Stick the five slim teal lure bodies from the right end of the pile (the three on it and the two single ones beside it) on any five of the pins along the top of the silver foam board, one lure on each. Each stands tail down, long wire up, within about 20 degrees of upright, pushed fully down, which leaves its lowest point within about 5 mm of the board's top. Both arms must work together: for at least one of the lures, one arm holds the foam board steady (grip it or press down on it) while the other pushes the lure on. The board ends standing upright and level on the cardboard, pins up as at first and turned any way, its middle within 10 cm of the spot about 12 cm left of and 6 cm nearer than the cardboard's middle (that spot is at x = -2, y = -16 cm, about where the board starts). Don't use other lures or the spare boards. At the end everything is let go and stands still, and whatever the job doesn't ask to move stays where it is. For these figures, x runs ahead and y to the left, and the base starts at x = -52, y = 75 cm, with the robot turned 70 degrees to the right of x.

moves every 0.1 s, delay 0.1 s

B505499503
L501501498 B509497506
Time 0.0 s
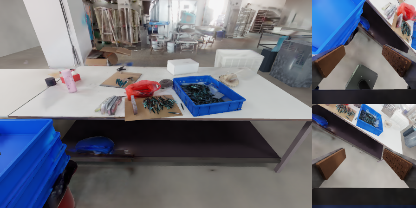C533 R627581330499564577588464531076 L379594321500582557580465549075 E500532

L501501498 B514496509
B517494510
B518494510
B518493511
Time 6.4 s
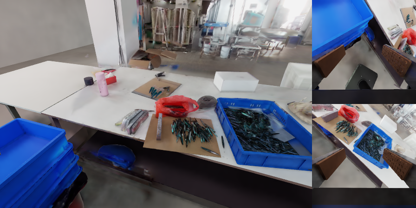C532 R626581331499564577588464531076 L378594322500582557580465550075 E500532

B518493511
B518493511
B518494511
B518494511
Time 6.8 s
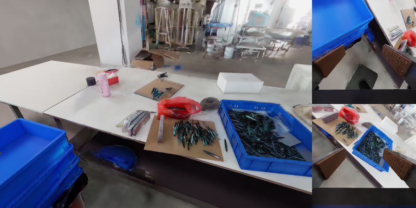C531 R625574329499564576588464532076 L377588320500582557580465550075 E500532

B518494511
B518494511
B518494511
B519494511
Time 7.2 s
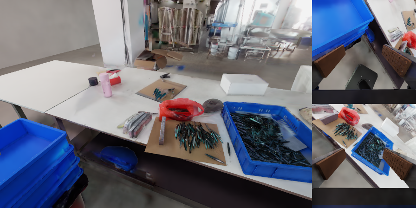C532 R625580331499564576588464532076 L377593322500582557580465550075 E500532

B519494511
B519494511
B519494511
B518495511
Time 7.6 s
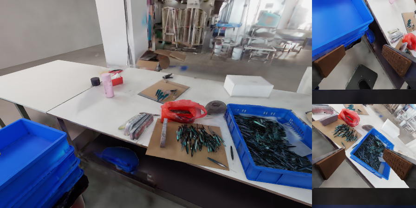C532 R626580330500564577588464531076 L377593322500582557580465549075 E500532

B518495511
B518495511
B519494511
B519494511
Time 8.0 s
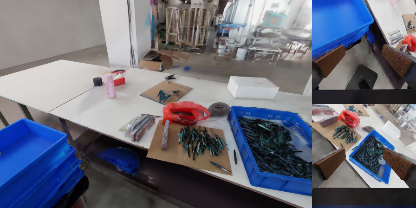C533 R623581328499564576587464532076 L375595317499582557579465550075 E500532

B519494511
B519494511
B518495511
B518495511
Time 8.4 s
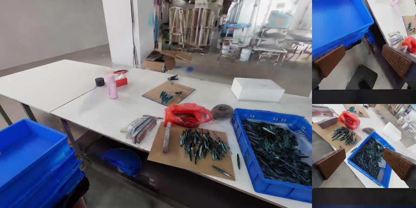C532 R623581330498564576587464533076 L375595318499582557579465551075 E500532

B518495511
B519494511
B519494511
B519494511
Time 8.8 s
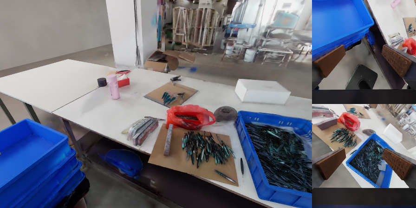C532 R625579330499564576588464532076 L377592319500582557579465550075 E500532

B519494511
B519495511
B518495511
B518495511
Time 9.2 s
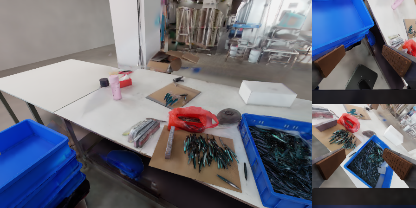C532 R626580331499564576588464532076 L378593320500582557579465550075 E500532

B518494511
B519494511
B519494511
B519494511
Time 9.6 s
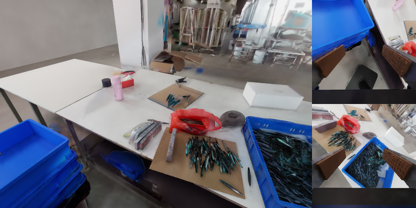C532 R625579330499564576587464532076 L377592319499582557579465550075 E500532

B519494511
B518494511
B518494511
B518495511
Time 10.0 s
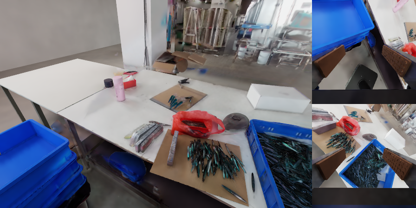C532 R626577329499564577588464532076 L378590319500582557580465550075 E500532

B519495510
B519495510
B514496508
B509497505
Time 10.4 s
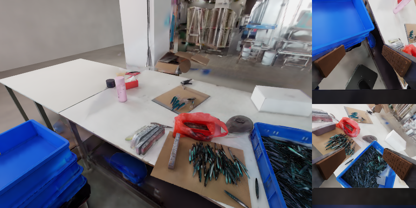C533 R625582331498564576587464532076 L377595320499582557579465550075 E500532

B505499503
hold
hold
hold
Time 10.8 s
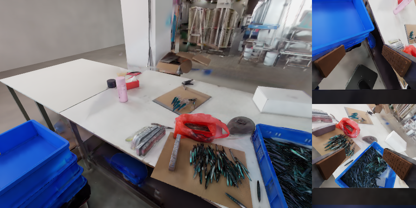C532 R625578330498564576587464532076 L376592319499582557579465550075 E499533

hold
hold
E365581
E365581
E410536
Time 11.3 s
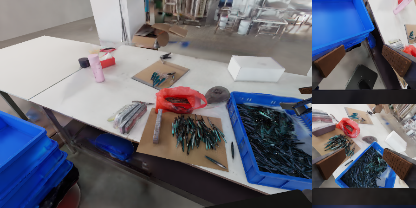C539 R609577349487564575582464545076 L366591301491582557571465562075 E489542

E475505
hold
hold
R502500501 L495498501500497500500
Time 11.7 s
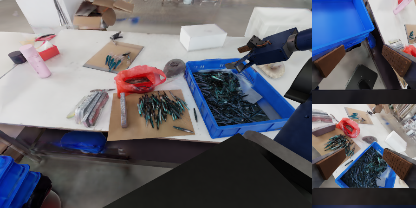C548 R571575375465564568564464567076 L353588256474582551549465580075 E473548

R503500503500501498500 L490496502501495499500
R505498506501501497500 L481490505502490498465
R508500506500501495500 L474484508503484498465
R507498509501501494460 L469478514504481498474
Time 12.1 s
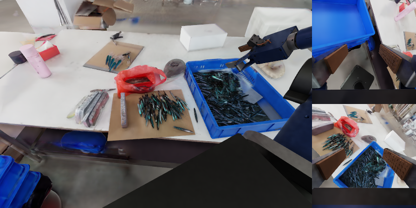C548 R572574377468565569564461566076 L347585258470581550537462584057 E473548

R509499511501501492460 L465474520506478497493
R508500513500501492460 L469473528507478498500
R506501514500501491477 L473473534509478497500
R503504514499500490494 L481474541509481497500
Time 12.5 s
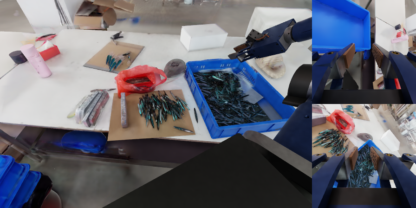C548 R575573382476566571561454564025 L333574268458578547504450587038 E473548

R499506514498498489500 L488476547510481496500
R493511512497497490500 L497481554511483495500
R489516509495496490500 L505485558512484495500
R484522505494495491500 L514492562512485494500
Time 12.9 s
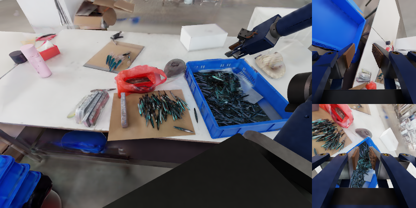C548 R574576388484571568552448567022 L329564289450573546474437573038 E473548

R479527502493494492500 L521498565512486493500
R477535497491494494500 L531507566513487492500
R476541493489495494500 L538513566513488491500
R474552484486495495500 L548522564512489489500
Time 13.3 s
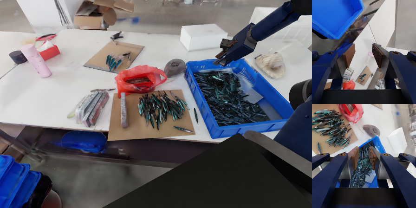C548 R564588389486580558542452577022 L339563317448570550451428549038 E473548

R469559477484494496500 L558529563512490488500
R473562469483495497500 L565538557511490486500
R474562463483495498500 L574545554511491485500
R479558463483497499500 L581552545510491483500
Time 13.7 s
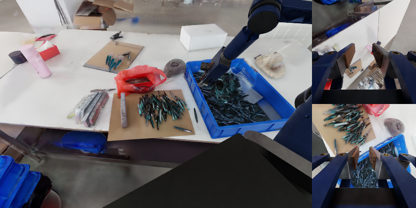C548 R551612379485592537534470589022 L365577344454570555429434525038 E473548

R482557463484498499500 L587558537508491482500
R485551466487499499500 L593563526507490480500
R487546468488499500500 L603568517506491479500
R490539475490500500500 L608570504504490479500
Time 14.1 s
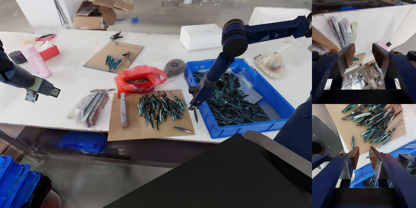C548 R542635364484597516532490594022 L403601359467574558410457503038 E473548

R494534479492500499500 L609571494503490477500
R496525486496500500500 L600568489502492479500
R497517493498500500500 L586563487500492482500
R498512497 L561549490499494488500
